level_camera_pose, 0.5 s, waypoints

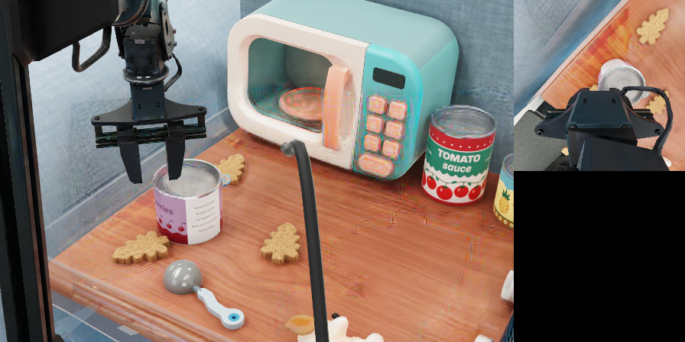R -95 417 615, 0 100 0, 98 0 18, 24. Camera 495, 0 57 82, 100 0 0
R476604404500600500598500518024

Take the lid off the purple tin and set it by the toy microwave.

R476609404500600500598500518024
